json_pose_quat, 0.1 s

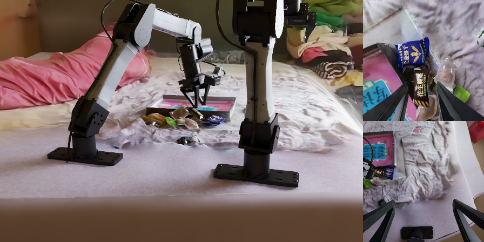R 268 -273 310, 48 -1 -88, -1 -100 1, 98. L 384 3 75, -10 -25 -96, -94 34 0, 47. Camera -917 -303 420, 92 26 -29, 27 -96 0
{"right": {"position": [0.268, -0.273, 0.310], "rotation": [0.004, 0.968, -0.002, 0.249], "gripper": 0.098}, "left": {"position": [0.384, 0.003, 0.075], "rotation": [0.114, 0.568, -0.811, 0.077], "gripper": 0.047}}

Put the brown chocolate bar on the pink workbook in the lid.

{"left": {"position": [0.387, 0.002, 0.058], "rotation": [0.110, 0.546, -0.827, 0.082]}}
